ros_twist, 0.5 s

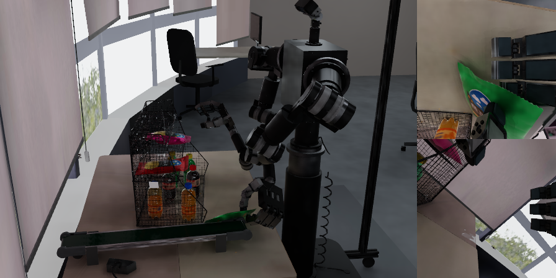R 347 -458 256, 93 4 -36, -5 100 -2, 114, tips -112 -40 144, -161 -173 131, -136 -195 131, -109 -214 123. L 241 216 66, 60 -34 -73, -39 67 -63, 0, tips -111 74 124, -92 89 113, -59 95 107, -36 112 102. Camera 551 1839 1002, -10 -93 -34, -99 10 0

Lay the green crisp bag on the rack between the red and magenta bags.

right_twist: {linear: {x: 0.000, y: 0.000, z: 0.000}, angular: {x: 0.00, y: 0.00, z: 0.00}}
right_gripper: {position: 0.114}
right_thumb: {thumb_x: 0.000, thumb_y: 0.000, thumb_z: 0.000}
right_index: {index_x: 0.000, index_y: 0.000, index_z: 0.000}
right_middle: {middle_x: 0.000, middle_y: 0.000, middle_z: 0.000}
right_ring: {ring_x: 0.000, ring_y: 0.000, ring_z: 0.000}
left_twist: {linear: {x: -0.018, y: 0.003, z: 0.018}, angular: {x: -0.08, y: -0.02, z: -0.02}}
left_gripper: {position: 0.000}
left_thumb: {thumb_x: 0.000, thumb_y: 0.000, thumb_z: 0.000}
left_index: {index_x: 0.000, index_y: 0.000, index_z: 0.000}
left_middle: {middle_x: 0.002, middle_y: -0.002, middle_z: -0.001}
left_ring: {ring_x: 0.000, ring_y: 0.000, ring_z: 0.000}
